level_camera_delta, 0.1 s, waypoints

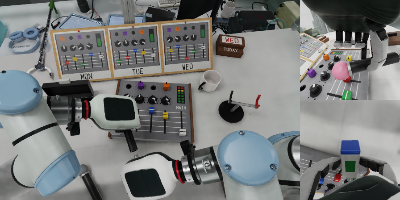R -30 616 29, -14 94 32, -93 -1 -37, 31, tips 27 105 205, 30 150 206, 11 102 144, -14 105 142, -31 108 141. L -92 611 185, 1 100 -2, 93 0 37, 30, tips -29 98 211, -32 141 212, -14 98 148, 10 103 143, 26 109 141. Camera 779, 0 89 46, 100 0 0

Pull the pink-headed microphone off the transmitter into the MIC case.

R502499496500500500469i500500500 L501500500500500500470t500500500i500500500l500500500
